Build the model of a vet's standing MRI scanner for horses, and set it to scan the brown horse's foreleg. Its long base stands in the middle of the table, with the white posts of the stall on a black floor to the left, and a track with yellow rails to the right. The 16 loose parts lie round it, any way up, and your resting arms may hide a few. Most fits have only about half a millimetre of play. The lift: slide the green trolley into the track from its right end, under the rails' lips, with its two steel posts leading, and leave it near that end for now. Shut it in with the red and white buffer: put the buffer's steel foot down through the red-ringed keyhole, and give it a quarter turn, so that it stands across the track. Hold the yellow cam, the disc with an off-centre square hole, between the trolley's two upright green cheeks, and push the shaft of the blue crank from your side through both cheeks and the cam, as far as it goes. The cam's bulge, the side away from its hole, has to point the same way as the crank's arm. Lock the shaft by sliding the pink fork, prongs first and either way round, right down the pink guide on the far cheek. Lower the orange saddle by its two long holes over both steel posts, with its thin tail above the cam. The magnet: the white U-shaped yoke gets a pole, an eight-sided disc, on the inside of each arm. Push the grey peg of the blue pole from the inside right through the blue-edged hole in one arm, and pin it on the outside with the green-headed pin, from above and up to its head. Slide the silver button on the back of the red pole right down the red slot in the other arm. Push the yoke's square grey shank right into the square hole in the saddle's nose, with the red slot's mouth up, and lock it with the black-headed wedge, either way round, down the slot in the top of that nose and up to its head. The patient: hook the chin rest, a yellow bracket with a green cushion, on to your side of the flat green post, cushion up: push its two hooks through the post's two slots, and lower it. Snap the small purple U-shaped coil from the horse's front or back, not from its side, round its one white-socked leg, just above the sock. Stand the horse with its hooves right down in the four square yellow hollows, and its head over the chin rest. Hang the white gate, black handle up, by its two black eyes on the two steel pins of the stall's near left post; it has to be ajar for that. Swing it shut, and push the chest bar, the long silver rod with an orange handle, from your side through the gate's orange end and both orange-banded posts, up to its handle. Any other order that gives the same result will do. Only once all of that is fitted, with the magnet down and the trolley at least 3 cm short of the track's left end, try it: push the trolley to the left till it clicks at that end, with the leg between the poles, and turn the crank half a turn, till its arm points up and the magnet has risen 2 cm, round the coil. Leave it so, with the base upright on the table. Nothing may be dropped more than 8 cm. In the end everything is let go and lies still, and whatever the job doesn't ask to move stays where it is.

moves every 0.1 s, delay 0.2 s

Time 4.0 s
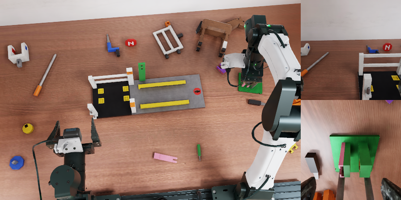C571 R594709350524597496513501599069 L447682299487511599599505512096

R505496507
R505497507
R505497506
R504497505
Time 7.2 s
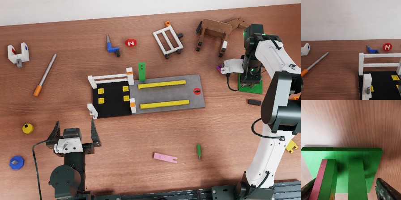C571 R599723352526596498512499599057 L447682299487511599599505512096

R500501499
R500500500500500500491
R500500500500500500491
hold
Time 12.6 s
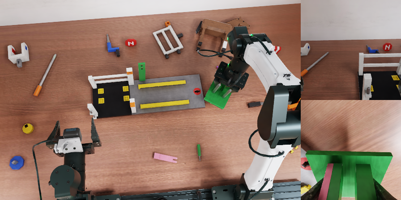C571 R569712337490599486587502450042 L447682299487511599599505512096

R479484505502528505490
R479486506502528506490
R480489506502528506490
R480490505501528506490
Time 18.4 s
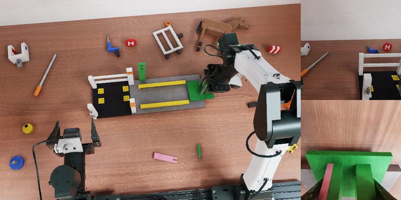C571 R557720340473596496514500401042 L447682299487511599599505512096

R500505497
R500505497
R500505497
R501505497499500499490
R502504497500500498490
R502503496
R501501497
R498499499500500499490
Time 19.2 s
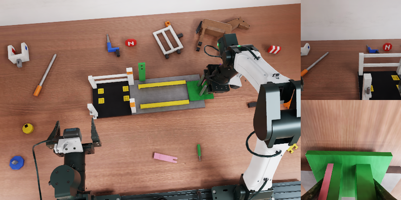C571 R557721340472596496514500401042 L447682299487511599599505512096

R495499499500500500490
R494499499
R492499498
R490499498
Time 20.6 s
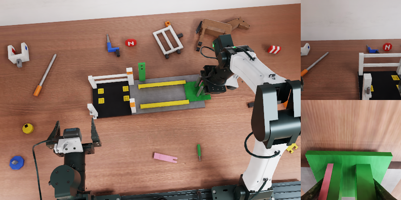C571 R554721339473596496513500401042 L447682299487511599599505512096

R499499498
R502499498
R503499498
R502499498
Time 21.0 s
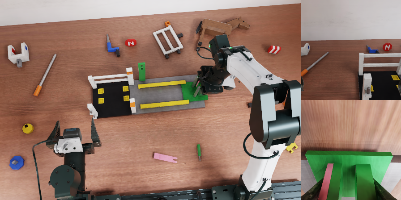C571 R551721339473596496514500401042 L447682299487511599599505512096

R502500498
R502499499
R502499499
R502500499
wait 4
R490500498
R480500498
R474500497
R468500496
R469500496
R475500497
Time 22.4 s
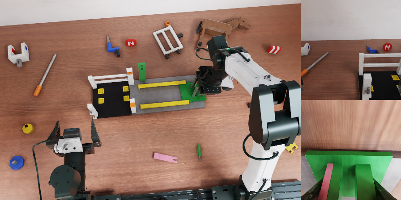C571 R548721338473596497513500401042 L447682299487511599599505512096

R478500498
R479500499
R480500499
R480500499
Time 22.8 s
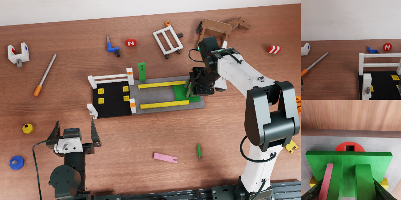C571 R543721337473596497513501401042 L447682299487511599599505512096

R482500500
R483500500
R483500500
R484500500
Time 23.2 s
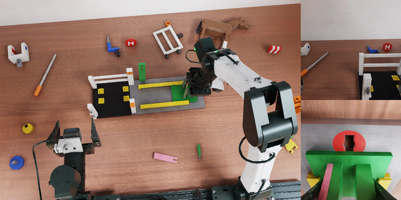C571 R541721337473596497512501401042 L447682299487511599599505512096

R486500500
R487500501
R487500501
R487500501
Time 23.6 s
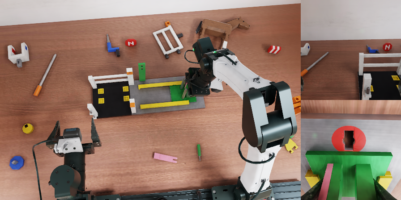C571 R540721337473596498512501401042 L447682299487511599599505512096

R487500501
R488500501
R491500501
R496500502
R498500502
R498500502
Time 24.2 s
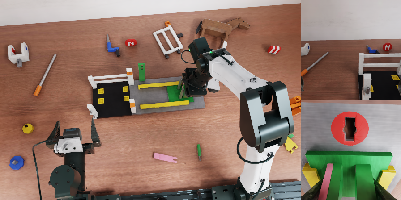C571 R537721336473596497513500401042 L447682299487511599599505512096

R499500502
R499500502
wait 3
R499500501500500500514
R499500500500500500512
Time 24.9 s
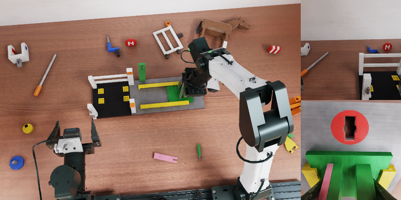C571 R537721336473596496513500401042 L447682299487511599599505512096

R501500501500500499508
R510503502500503496500
R512503503500504495500
R512503503500504495500
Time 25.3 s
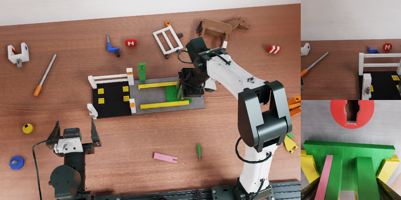C571 R533721336469595495517500401053 L447682299487511599599505512096

R511503503500504496500
R510503503500504496500
R507502501500503497500
R505501501
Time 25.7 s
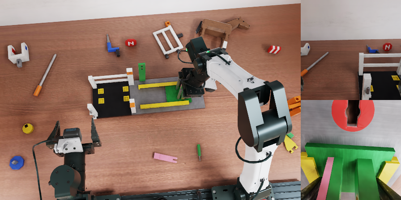C571 R534721336471596495516500401053 L447682299487511599599505512096

R504501500
R502500500
hold
hold
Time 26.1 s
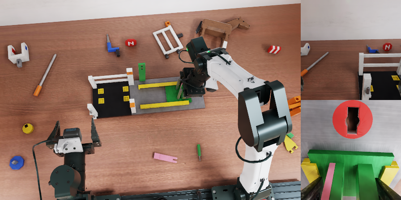C571 R536721337473596496514500401053 L447682299487511599599505512096

hold
R511494501
R522488502
R529483505
R528477508504497502500
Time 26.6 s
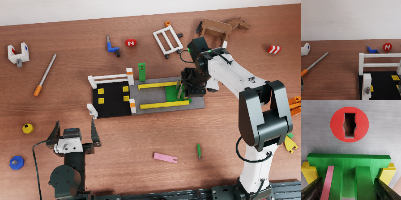C571 R538721336474596495512498401053 L447682299487511599599505512096

R525479521512491502513
R524481532519485501513
R514482526517486501506
R516482527518484499500
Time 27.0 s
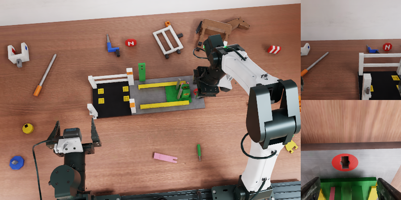C571 R549721338474596494512497401062 L447682299487511599599505512096

R520483530519482499500
R528483534522480497500
R533483534523479495500
R533483532522478493500
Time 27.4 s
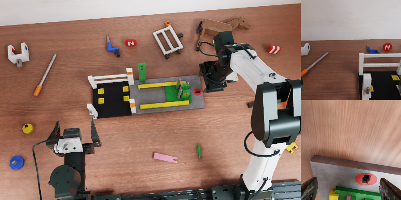C571 R556720346474596504524511404065 L447682299487511599599505512096

R533484528521477492500
R534484527520478490500
R536485525520478489500
R536486523519478488500
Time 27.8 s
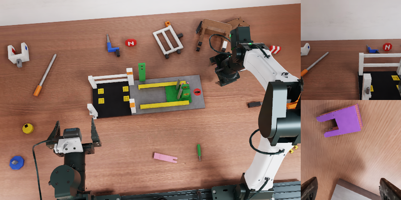C571 R567719356476595520541528413065 L447682299487511599599505512096

R537487520518478487500
R538489517516479485500
R538491515515479484500
R538492512514480483500
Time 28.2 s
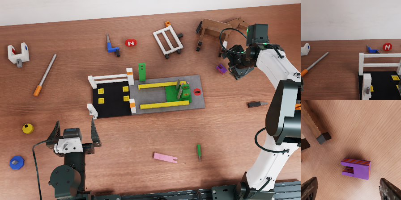C571 R580717365481592535558539428065 L447682299487511599599505512096

R538494510513480483500
R538496507512481482500
R538496507511481481500
R538497504510482480500
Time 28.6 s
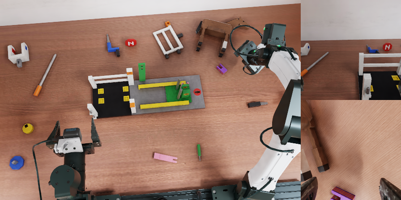C571 R594715372488587547573540445065 L447682299487511599599505512096

R538497504509482480500
R538499501507483479500
R537499501507483479500
R523503498504487484500
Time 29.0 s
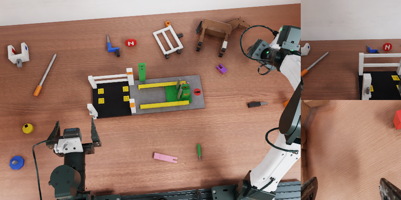C571 R608712375497581558587531461065 L447682299487511599599505512096

R519506496502488486500
R517506497502489486500
R519505498502490487500
R514506496501492490500
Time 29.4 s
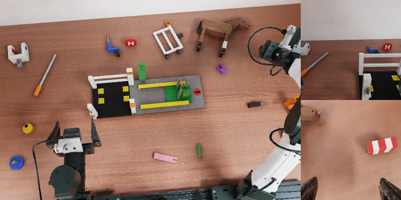C571 R618710377504576565594519472065 L447682299487511599599505512096

R511507496500493491500
R508506496500493492500
R507506496500494493500
R507507496500495493500
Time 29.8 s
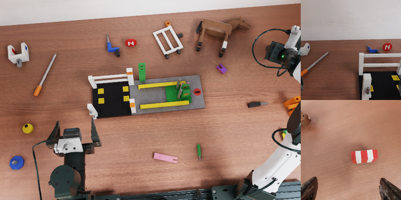C571 R624709377508573568597510478065 L447682299487511599599505512096

R506507496500495494500
R506507496499495494500
R506507496499495495500
R504507497500496496500
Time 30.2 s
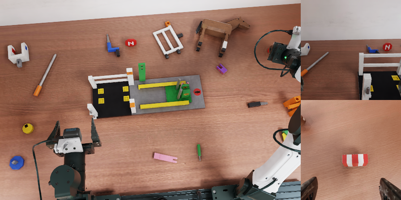C571 R628708377510572569598504481065 L447682299487511599599505512096

R501506498500497497500
R498506498499497498500
R497507497499497499500
R497507497
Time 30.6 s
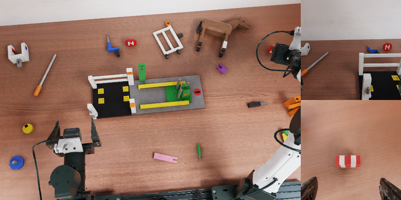C571 R630708377512571570599501483065 L447682299487511599599505512096

R497507497
R497506498
R498504499
R499502500
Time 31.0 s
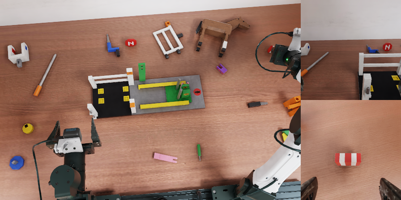C571 R630709376511571569599500484065 L447682299487511599599505512096

hold
hold
hold
R498508509
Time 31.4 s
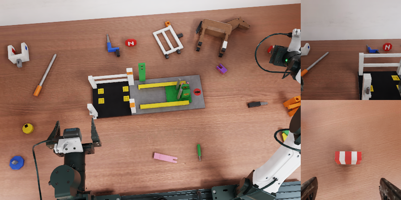C571 R630710376511571569599499485065 L447682299487511599599505512096

R497516516
R497514516
R500505520
R501494526504499499500
R500490524505499499500
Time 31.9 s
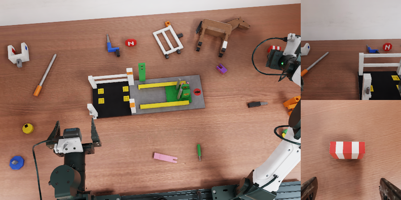C571 R630719376510574566599500485065 L447682299487511599599505512096

R498493522504499499500
R497495521504499499500
R496493521504499499500
R496493519503499500500
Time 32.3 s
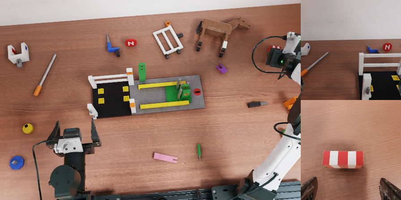C571 R631721380510574567599500485065 L447682299487511599599505512096

R497491520504500499500
R497491519504500499500
R496493518503500500500
R497493519503500500500
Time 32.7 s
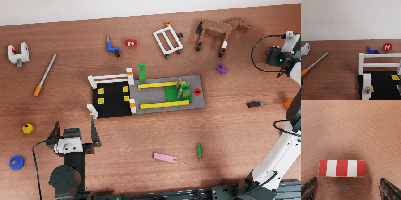C571 R632723382510573567599500485065 L447682299487511599599505512096

R497491517503500500500
R496490514
R495489513
R495488513503500500489
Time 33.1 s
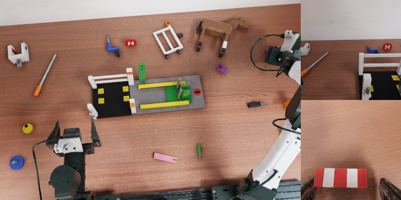C571 R632725384510573567599500485065 L447682299487511599599505512096

R495488512503500500489
R495491509502500500494
R498495505
R500497502
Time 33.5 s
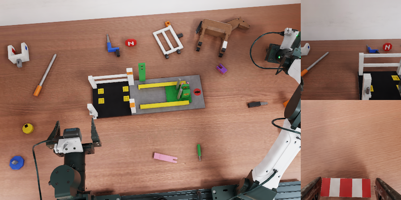C571 R631722387510572569599500486055 L447682299487511599599505512096

hold
R501500499500501499491
R500500499500500499491
hold
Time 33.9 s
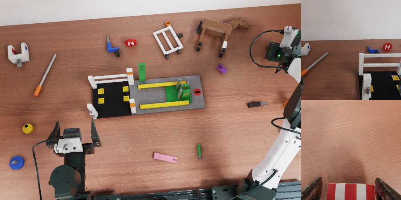C571 R630722388509571569599501486053 L447682299487511599599505512096

hold
hold
hold
R500500499500500500480
R500500499500500500480
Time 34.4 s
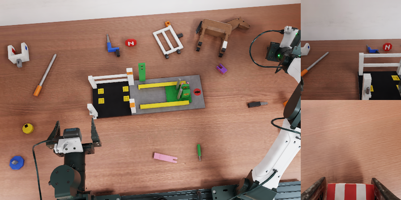C571 R630722388510571569599501485047 L447682299487511599599505512096

R500500499500500500488
R500500499500500500488
R500500499500500500488
hold
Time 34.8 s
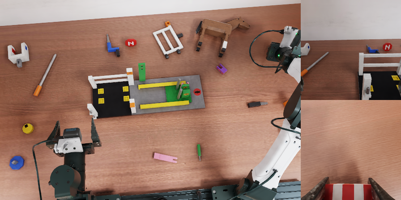C571 R630722388510571569599500485039 L447682299487511599599505512096

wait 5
R500488500
R501476500
R487471500500499500490
R474466504502498499490
R470465506504498499490
R464469502503498499490
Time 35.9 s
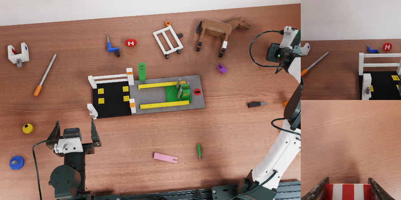C571 R628721386509574567599501486039 L447682299487511599599505512096

R464475498502499500490
R463478495501499500490
R461477495502499500490
R461476494503499500490
